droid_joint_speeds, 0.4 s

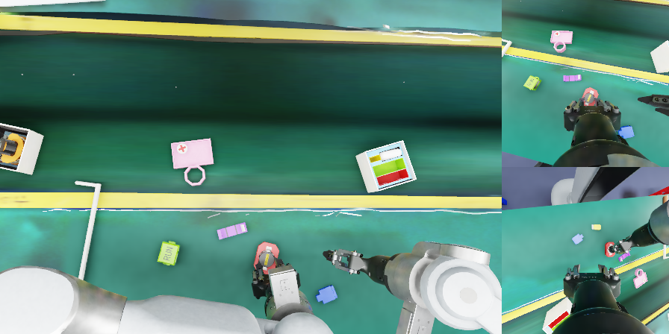R joints 12 21 -75 116 -27 26 -50, 346 -215 93, 5 29 -96, 23 93 29, 57. L joints 3 -80 73 -102 -137 -24 -87, 333 -74 39, 30 6 -95, 20 -98 0, 33. Camera 430 12 868, 13 -6 -99, 0 -100 6

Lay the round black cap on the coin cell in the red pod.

[0.00, 0.00, 0.00, 0.00, 0.00, 0.00, 0.00, 0.43, -0.06, -0.05, 0.08, 0.05, -0.12, -0.06, 0.07, 1.00]
